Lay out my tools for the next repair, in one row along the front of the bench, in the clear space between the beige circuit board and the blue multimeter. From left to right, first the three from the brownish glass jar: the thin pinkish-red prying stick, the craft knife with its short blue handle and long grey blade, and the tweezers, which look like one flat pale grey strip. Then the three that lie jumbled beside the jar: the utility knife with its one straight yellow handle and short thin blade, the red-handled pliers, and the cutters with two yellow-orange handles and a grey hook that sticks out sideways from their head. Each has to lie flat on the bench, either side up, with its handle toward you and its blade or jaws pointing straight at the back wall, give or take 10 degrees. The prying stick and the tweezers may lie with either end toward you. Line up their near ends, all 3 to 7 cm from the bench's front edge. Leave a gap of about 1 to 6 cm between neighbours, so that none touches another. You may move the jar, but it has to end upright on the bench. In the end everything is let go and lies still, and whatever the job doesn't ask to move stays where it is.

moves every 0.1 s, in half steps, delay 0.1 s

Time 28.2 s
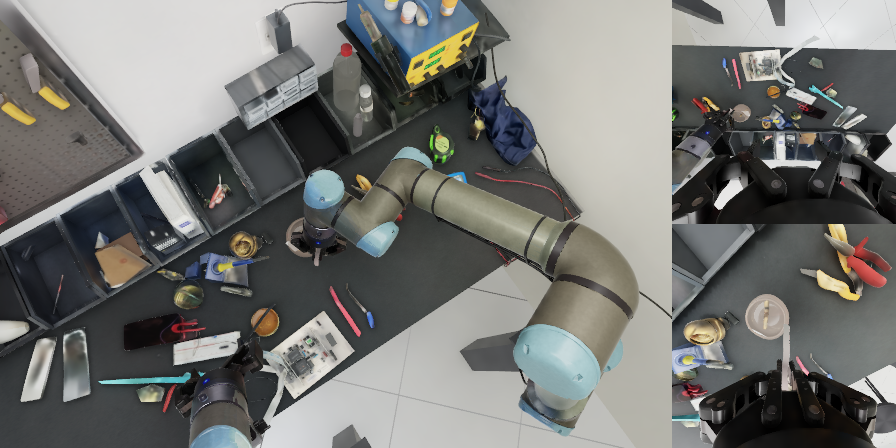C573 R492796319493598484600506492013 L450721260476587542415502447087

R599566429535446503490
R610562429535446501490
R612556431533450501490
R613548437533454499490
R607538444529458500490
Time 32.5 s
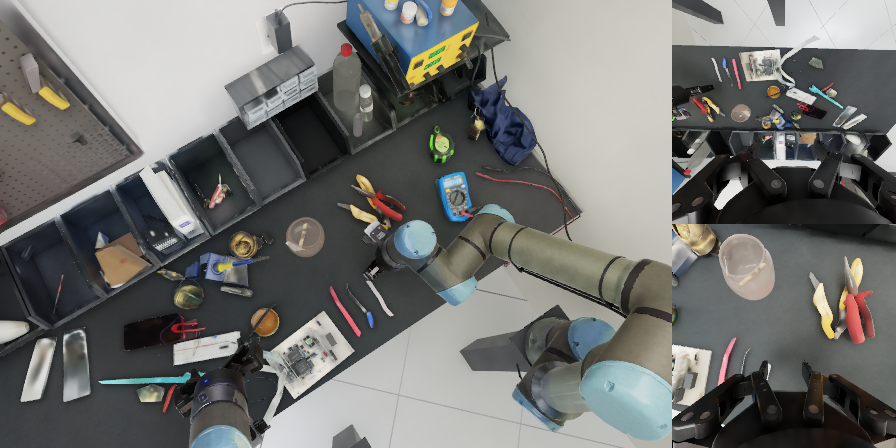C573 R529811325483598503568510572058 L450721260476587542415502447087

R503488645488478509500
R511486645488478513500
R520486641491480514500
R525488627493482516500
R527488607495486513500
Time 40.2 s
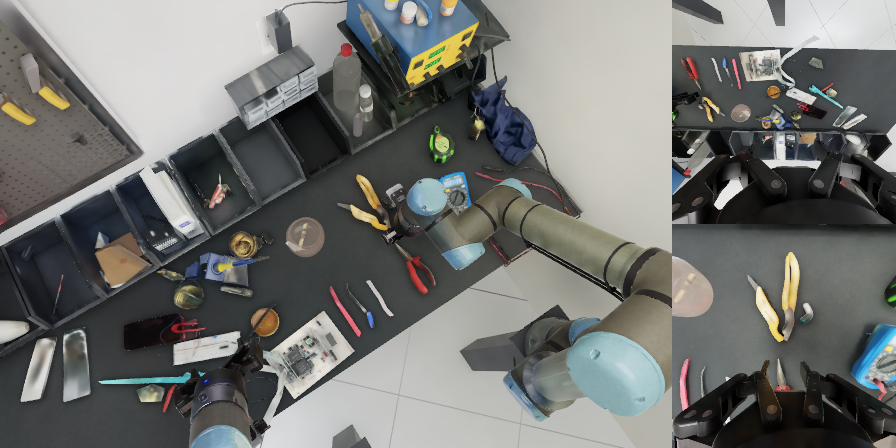C573 R541811345495600503584502554053 L450721260476587542415502447087

R421506644496500493500
R431514627497500495500
R446516602497500495500
R469514564
R488508529
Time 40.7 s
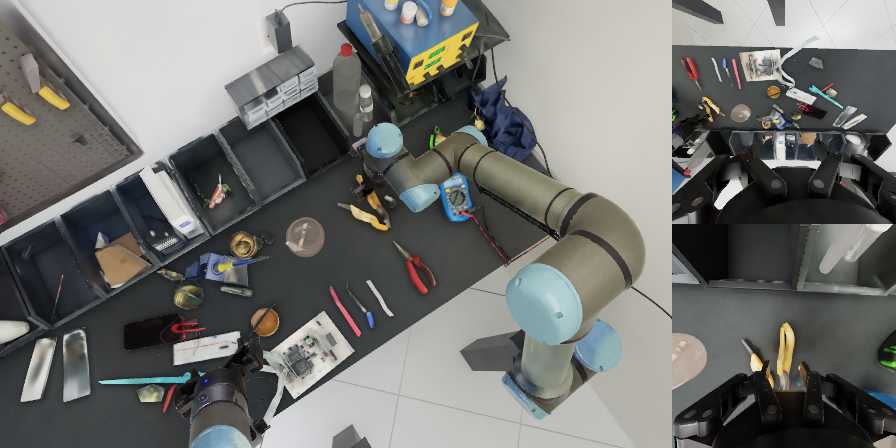C573 R526813371500600500584500554053 L450721260476587542415502447087

R500502508
hold
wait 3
R500512500
R500524500
R500532500
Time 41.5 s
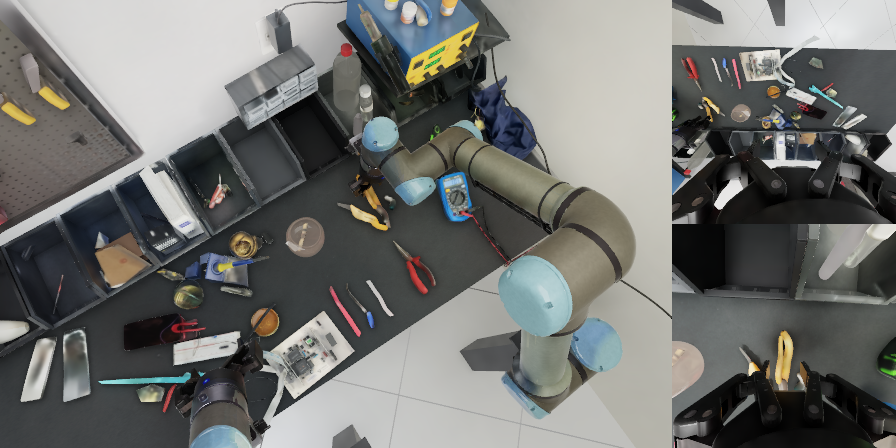C573 R526815372500600500584500554053 L450721260476587542415502447087

R502534498
R502532498
R502532498
R502532498
R502532498
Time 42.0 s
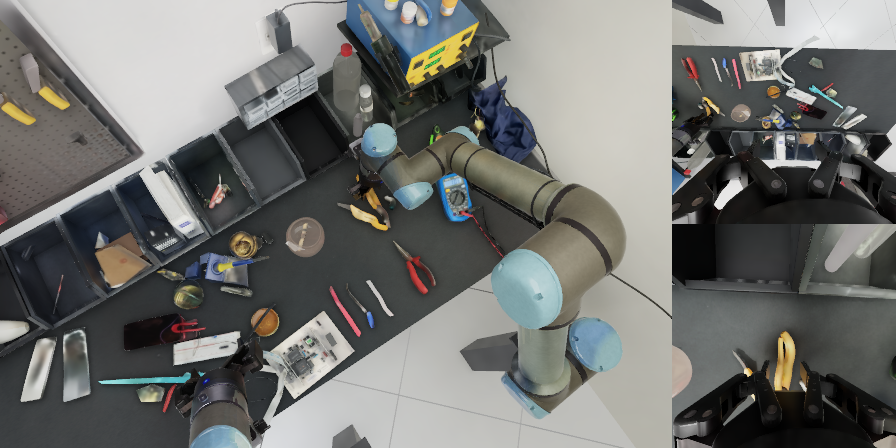C573 R526821372500600500584500554053 L450721260476587542415502447087

R500524500
R500514500
R500504500500500500460
R500500500500500500460
R500500500500500500460
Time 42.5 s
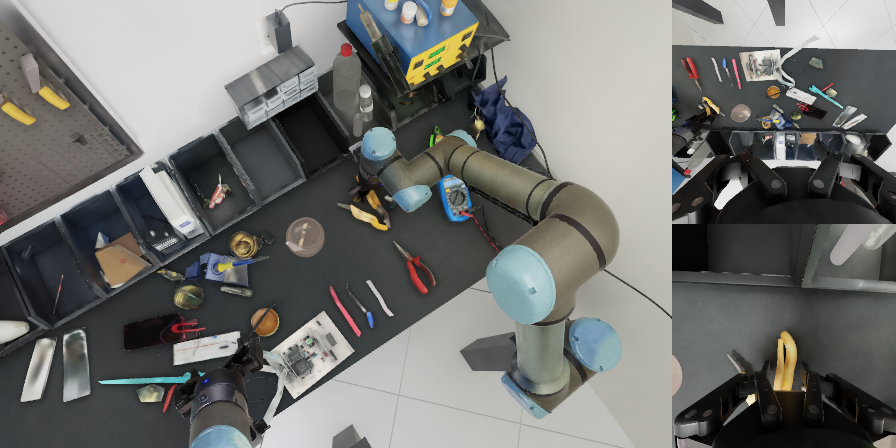C573 R526825372500600500584500554035 L450721260476587542415502447087

R500500500500500500466
R506492499500500500468
R512486499500500500468
R514466499500500500468
R510454500
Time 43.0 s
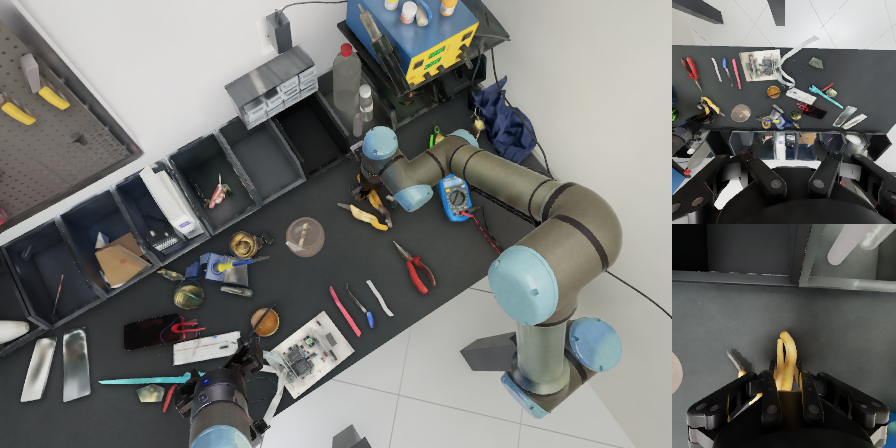C573 R527824372500600500584500554033 L450721260476587542415502447087

R516440490500494500490
R525434484500488500490
R521454485500490500490
R509480492
hold
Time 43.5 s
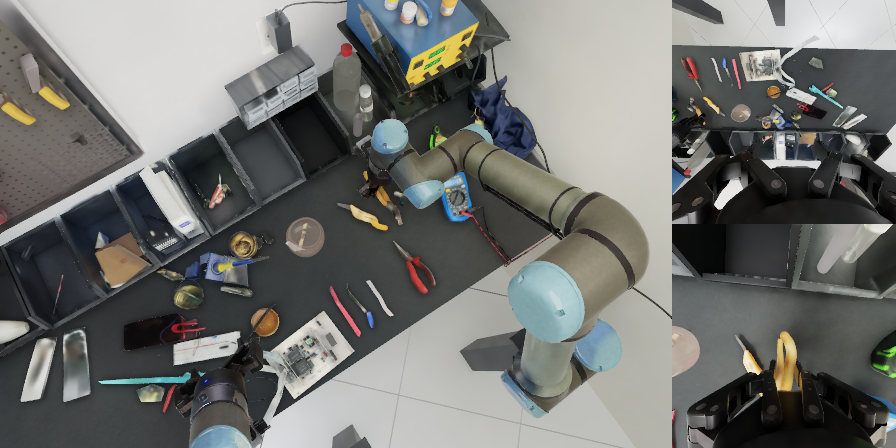C573 R531812370500600500581500558033 L450721260476587542415502447087

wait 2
R502500498500504500490
R505498497500508500490
R509498496500514500490
R511496496500518500490
R515498495502524500490
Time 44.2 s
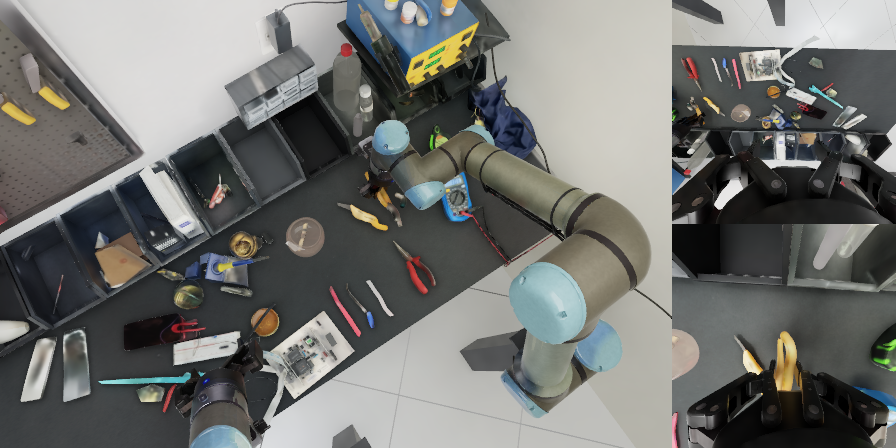C573 R532813369500600499585500552033 L450721260476587542415502447087

R517496492502528500490
R521496491502534500490
R521496491500536500490
R524496489500540500490
R526496488500544500490
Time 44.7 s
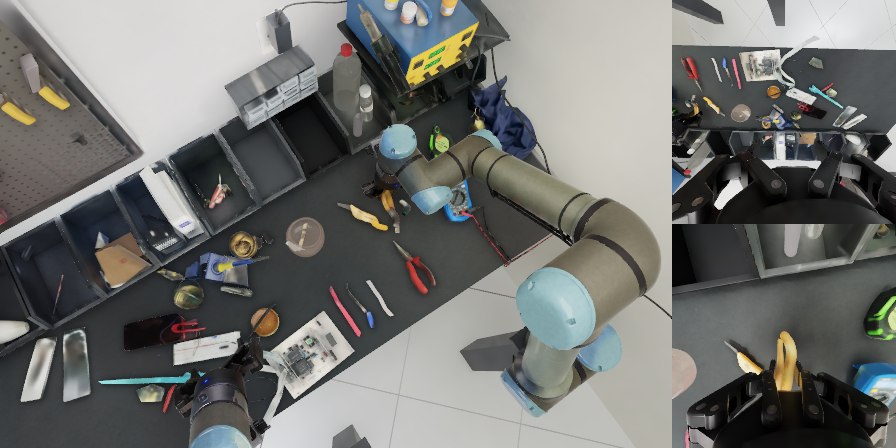C573 R537812366501600500596499528033 L450721260476587542415502447087

R528496486502548502490
R530498485502550502490
R531498483502552500490
R533498483500554500490
R533498481500556500490
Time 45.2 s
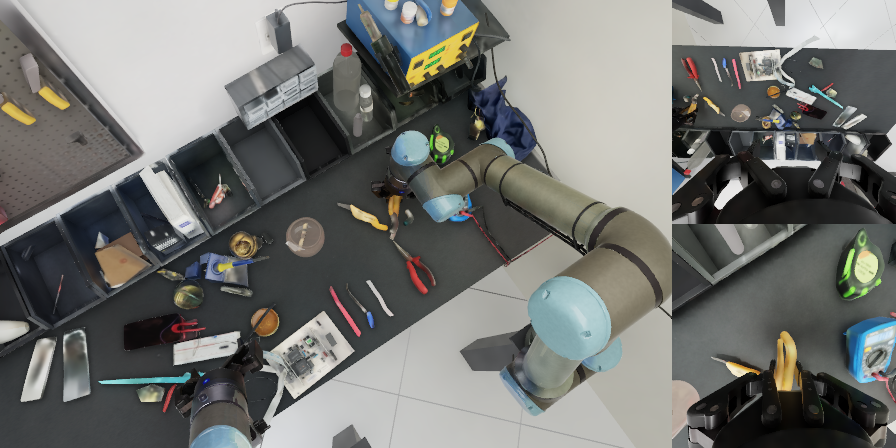C573 R543812363501600500599499489033 L450721260476587542415502447087

R535498480500558502490
R532498479502562500490
R534498478502564500490
R536500476502564500490
R538500476502564502490
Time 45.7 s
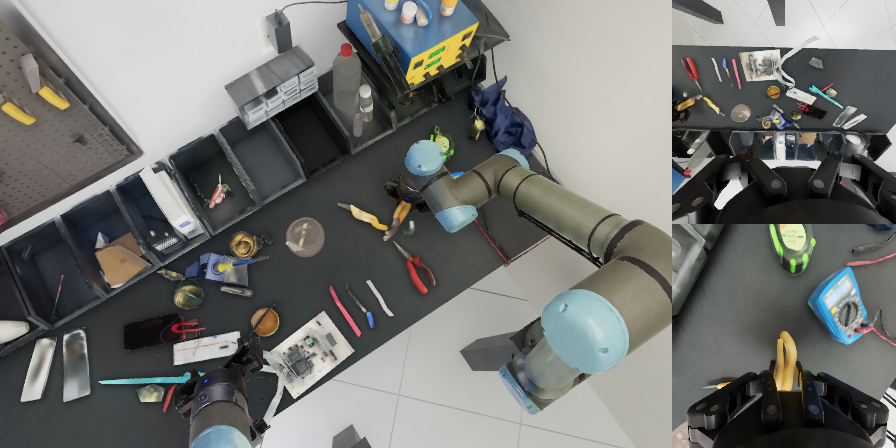C573 R551812357501600501583499444033 L450721260476587542415502447087

R536502476502564502490
R536502476502566502490
R535502474500566502490
R537502472500566500490
R535502472500566500490
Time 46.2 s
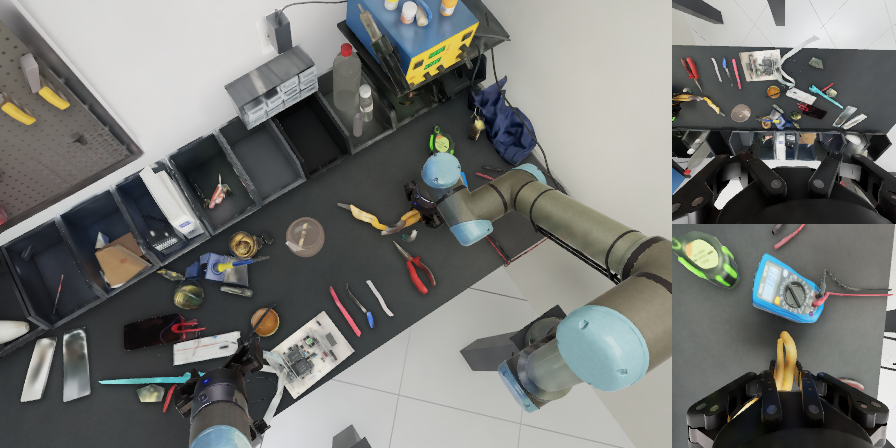C573 R558813352501600501549501413033 L450721260476587542415502447087

R533504472502564502490
R533504474502564502490
R533504472502562502490
R531504473502562502490
R531506473502560502490
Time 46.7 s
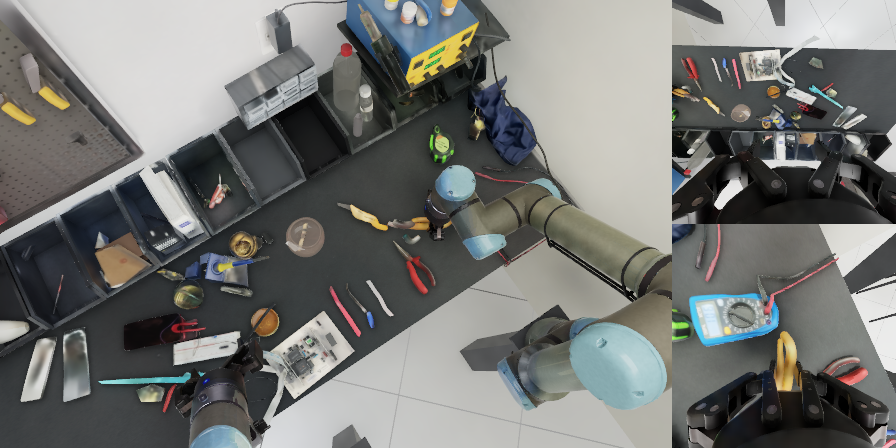C573 R567814345501600502495502400033 L450721260476587542415502447087

R529506475502560502490
R529506473500558502490
R527506474502554502490
R526506476500552502490
R524506478502548500490
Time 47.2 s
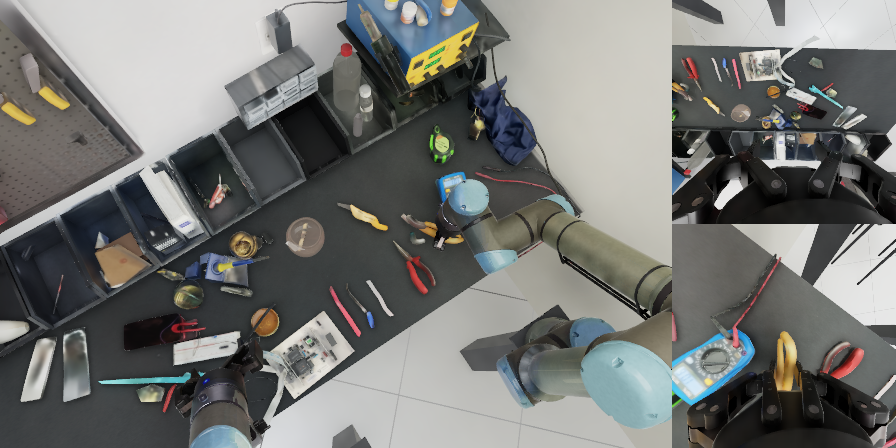C573 R572815339501600502456503410033 L450721260476587542415502447087

R522506479500546502490
R520506479502542502490
R517506482502540502490
R515506483502536500490
R515504484500532500490
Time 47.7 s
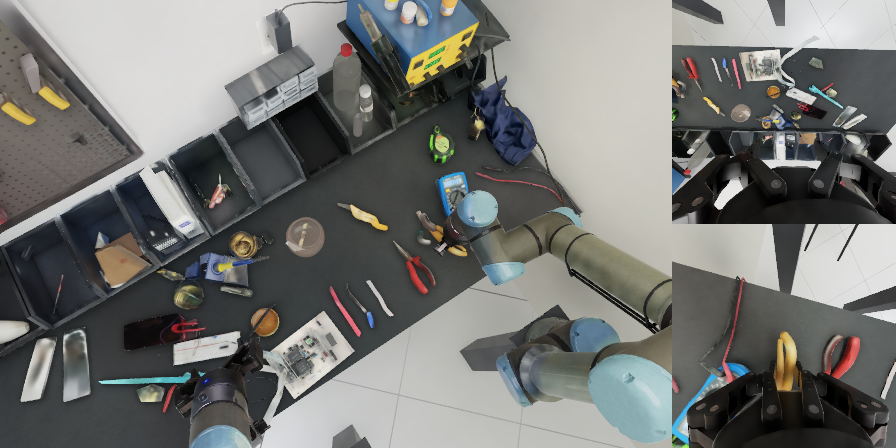C573 R577817334502600503426503433033 L450721260476587542415502447087

R513504485500526502490
R512502489500522502490
R508504490500518502490
R505500495500514500490
R503502497500508500490
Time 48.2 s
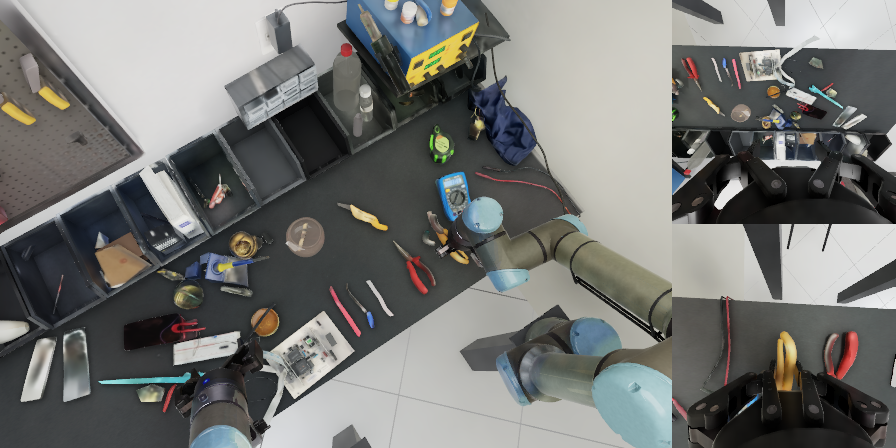C573 R580818331501600503416503446033 L450721260476587542415502447087

hold
hold
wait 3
R500508500
R500516500500502502490
R500524498
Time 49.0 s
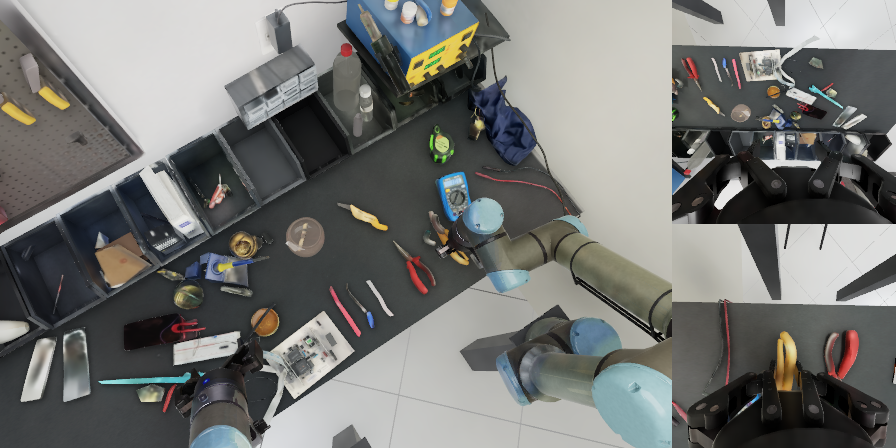C573 R580819331501600503415503447033 L450721260476587542415502447087

R500524500
R500524500
R500522500
R500516498498500500514
R500510498498500500514
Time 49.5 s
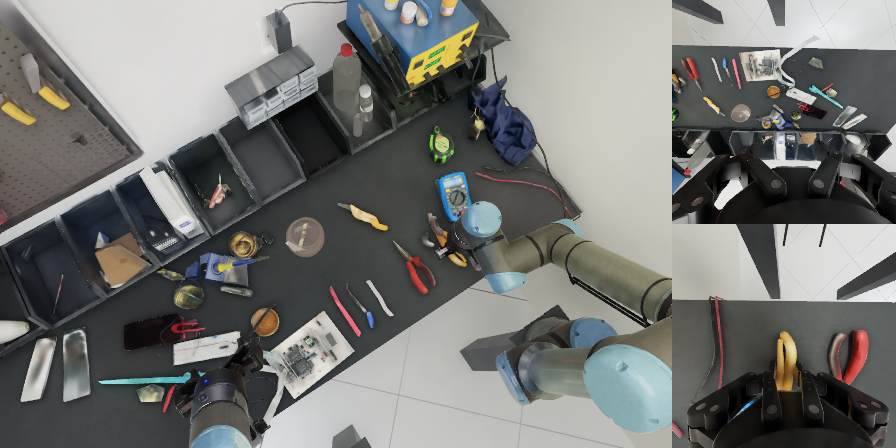C573 R580824331501600503415502448033 L450721260476587542415502447087

R500504500500500500514
R500504500500500500509
R500480500
R500458498
R485432505502494498500
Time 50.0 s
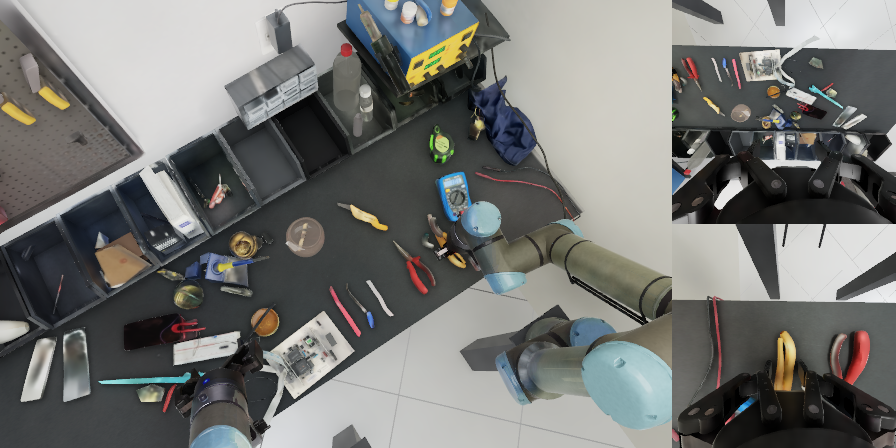C573 R580821331501600503415502448046 L450721260476587542415502447087

R472428510502488498500
R473452510502490498500
R489480504
hold
hold
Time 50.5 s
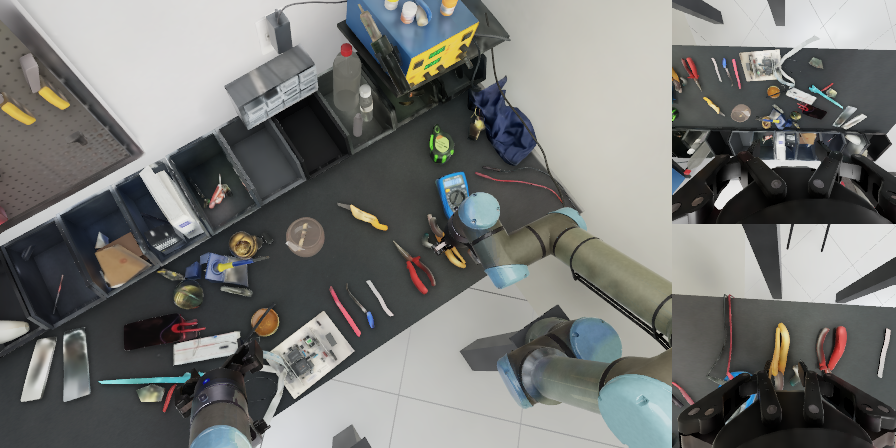C573 R576812332502600504417503444046 L450721260476587542415502447087

hold
R490498508502496500500
R464490530502488498500
R423484560505478493500
R380484579504468491500
R344492585506462490500
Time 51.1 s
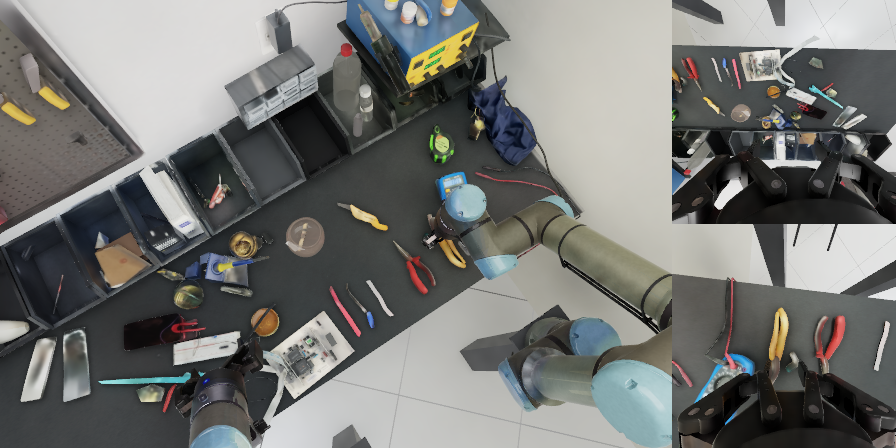C573 R565810341504600506424507435046 L450721260476587542415502447087

R322502577506458490500
R315514560508460490500
R323524540508464490500
R353526521507470492500
R404520509505480495500
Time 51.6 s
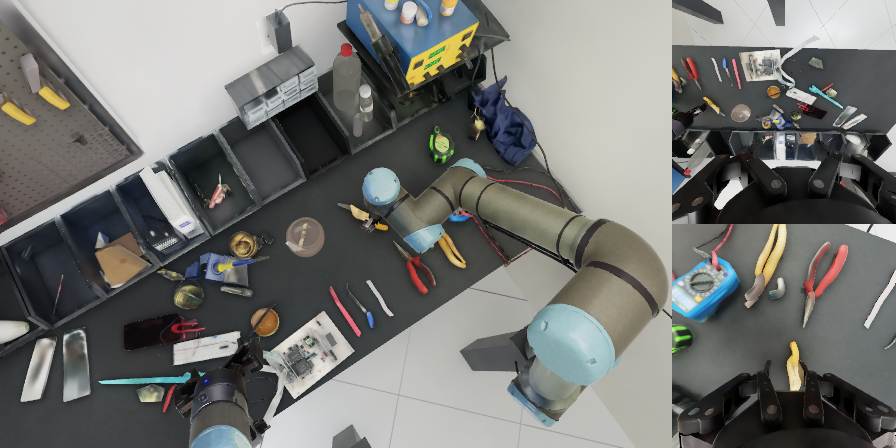C573 R525813354508599514448516416046 L450721260476587542415502447087

R458510503502490498500
R490504500
hold
hold
hold
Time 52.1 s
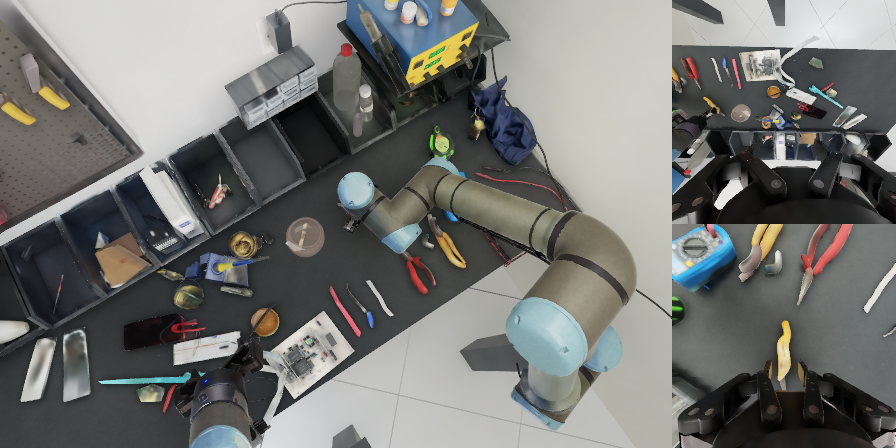C573 R520814354509598515451518414046 L450721260476587542415502447087

R502512502
R503522503
R503530505
R503530505
R503530505
R505530503
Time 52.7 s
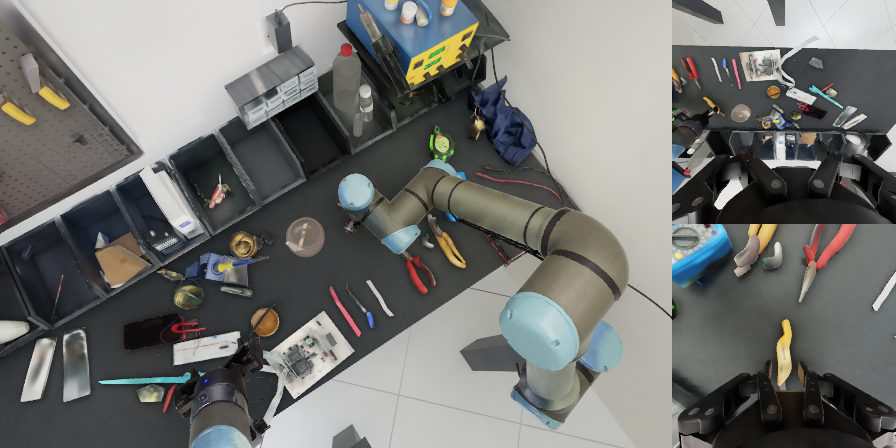C573 R520820355509598515451518414046 L450721260476587542415502447087

R505528503
R505528503
R503520503
R502512502
R500504502500500500460
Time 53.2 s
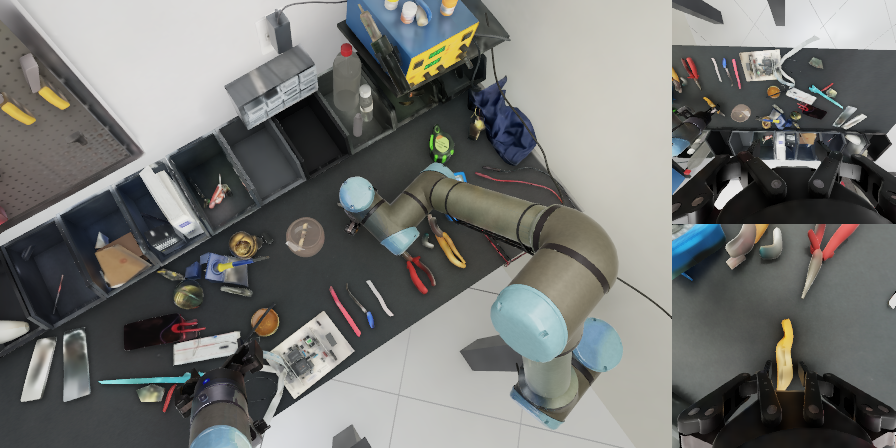C573 R521825356509598515451518414046 L450721260476587542415502447087

R500502502500500500460
R500500502500500500460
R500498502500500500472
R500482502500500500472
R500468500500500500472
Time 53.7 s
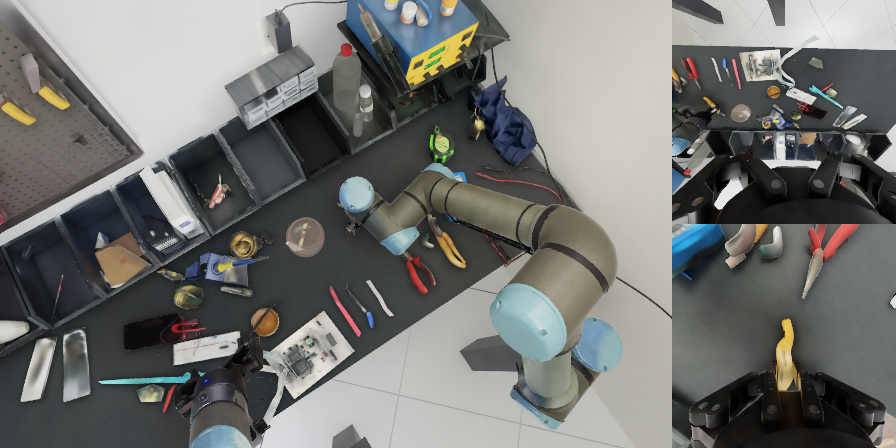C573 R521825356509598515452517414028 L450721260476587542415502447087

R505436487497504503490
R510418471493510504490
R509438476493508504490
R504472491
hold
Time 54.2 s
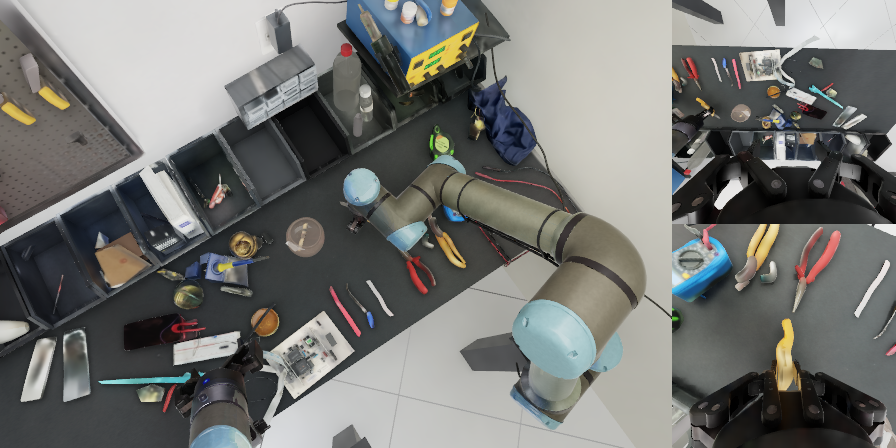C573 R522813352508599511448513416028 L450721260476587542415502447087

hold
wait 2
R508502482497506503490
R533512436482520512490
R562522372466540524490
R577522326452556533490
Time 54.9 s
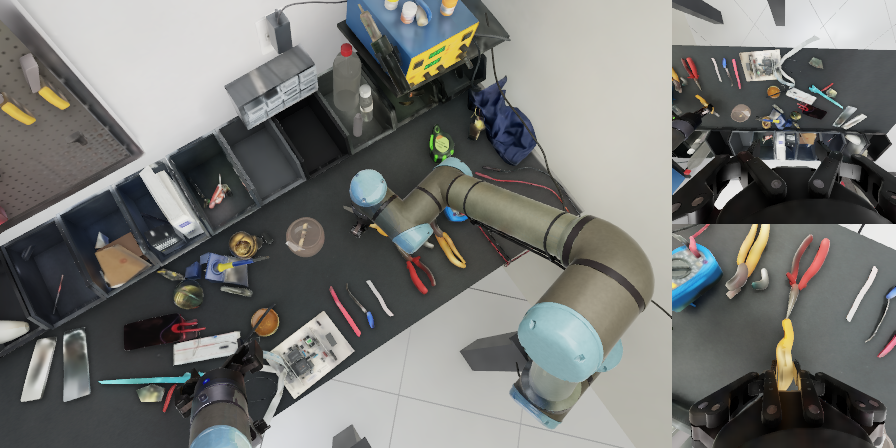C573 R527815342502600500439502421028 L450721260476587542415502447087

R573514306448562534490
R557506326453556529490
R535502378467538517490
R515500446485518507490
R505500487497504503490
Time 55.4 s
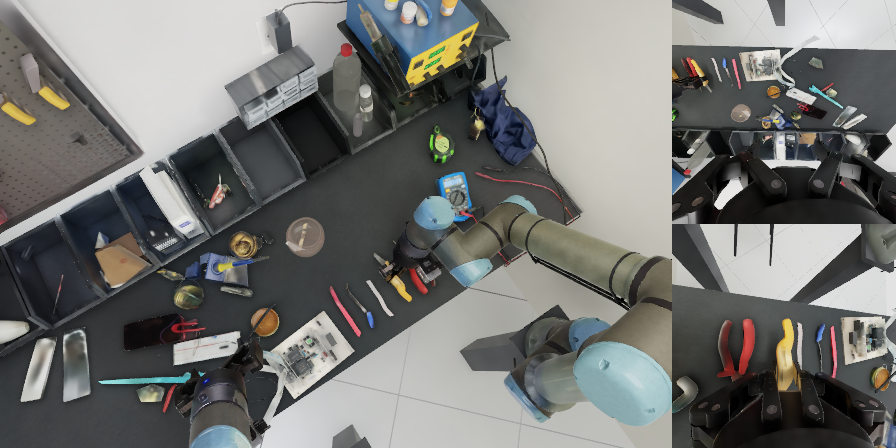C573 R538816310479594474418469452028 L450721260476587542415502447087

hold
hold
hold
hold
R500510500
R500518500
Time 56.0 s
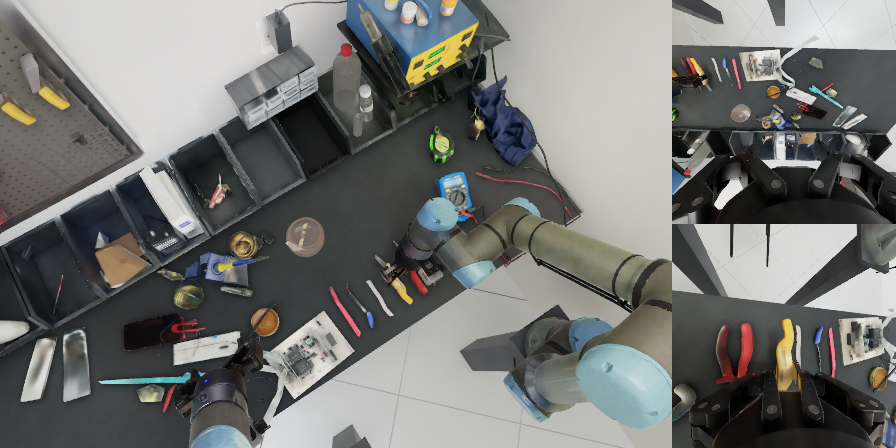C573 R539817310478594474418468453028 L450721260476587542415502447087

R500526500
R500526498
R500526500
R502526498
R502518498500500498514
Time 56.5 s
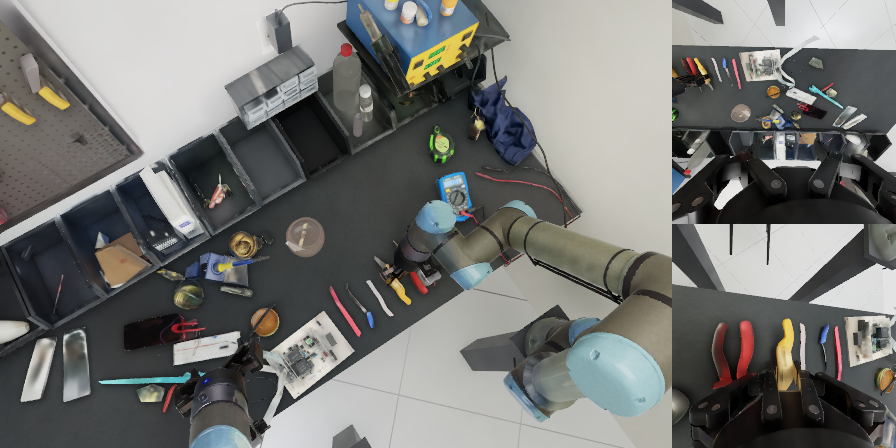C573 R539822310478594474418468453028 L450721260476587542415502447087

R502512498500500498509
R500506500500500500509
hold
R507480503
R513458505
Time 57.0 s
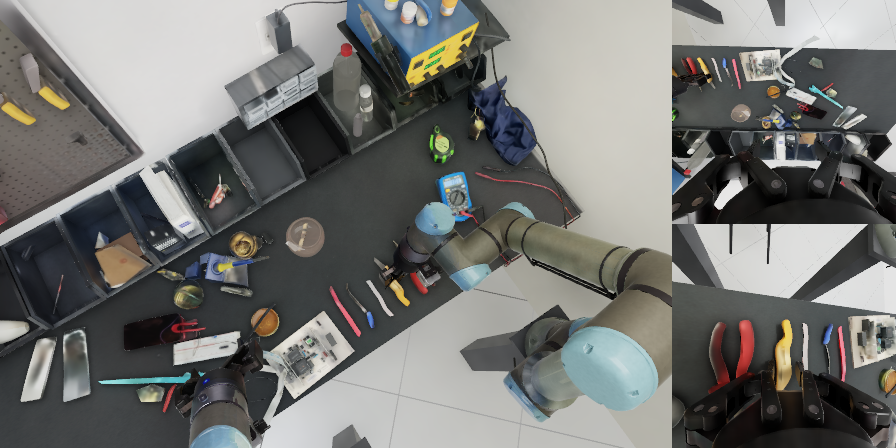C573 R539823309478594474418468453037 L450721260476587542415502447087

R509428512
R499416516
R486398521500500500531
R478390523500500500531
R472382522502500500540
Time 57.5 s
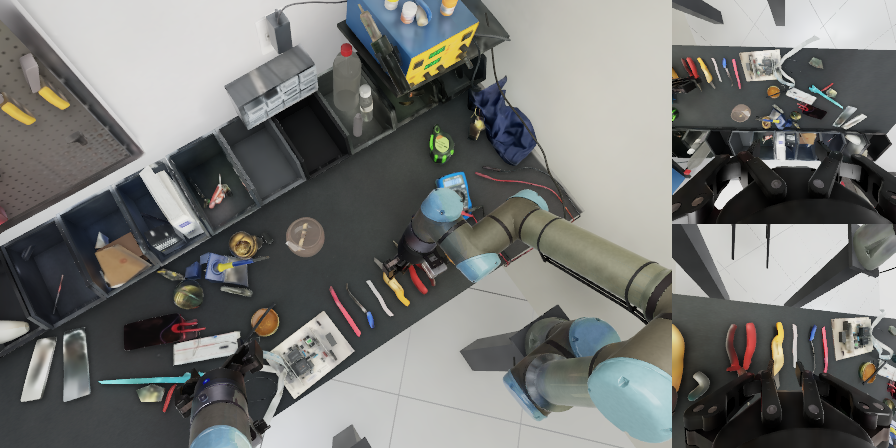C573 R539803313478594474418468453052 L450721260476587542415502447087

R472382520502500500536
R482426512500500500523
R491470506500500500510
hold
hold
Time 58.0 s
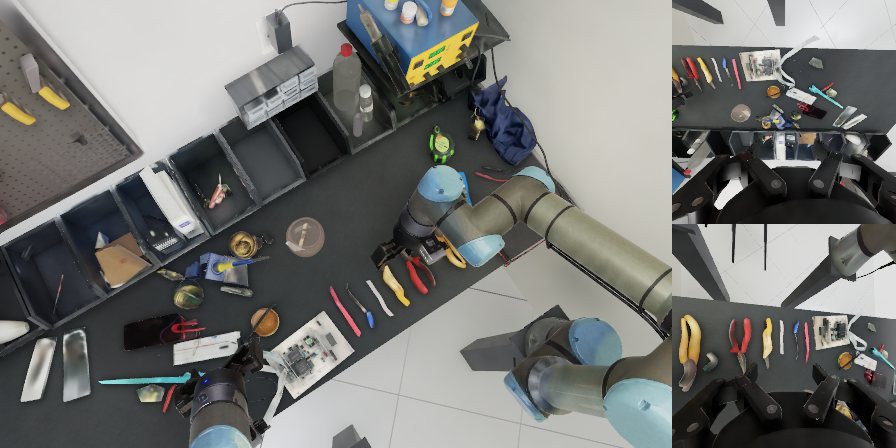C573 R535788316478594475418468453088 L450721260476587542415502447087

hold
hold
hold
hold
hold
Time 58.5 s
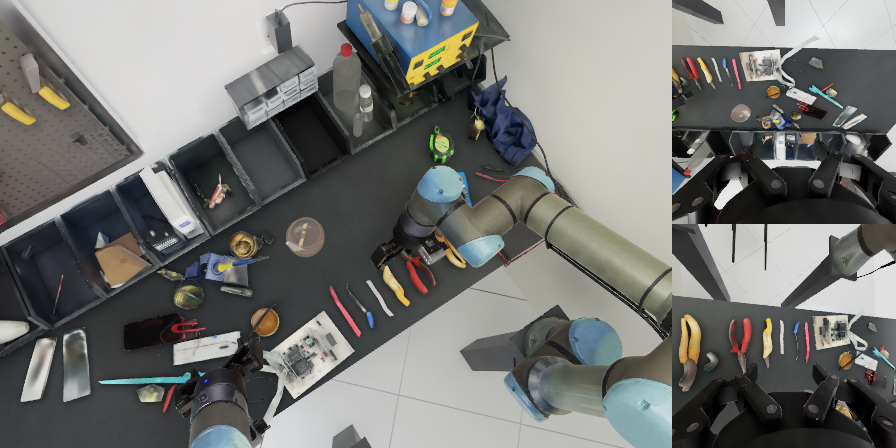C573 R535789316478594474418468453088 L450721260476587542415502447087

hold
hold
hold
hold
hold
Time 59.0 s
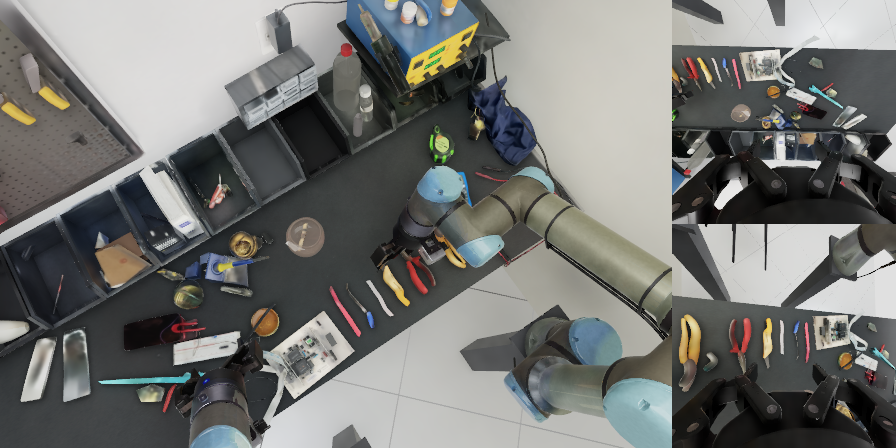C573 R535789316478594474418468453088 L450721260476587542415502447087

hold
hold
hold
hold
hold
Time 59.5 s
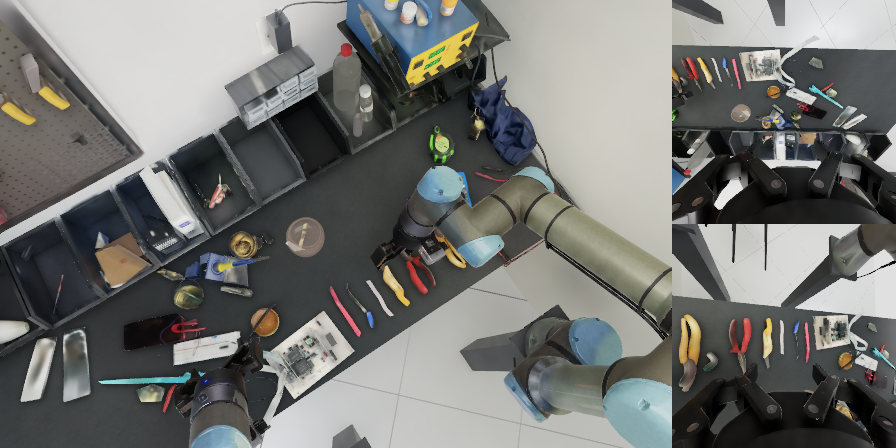C573 R535789316478594474418468453088 L450721260476587542415502447087

done
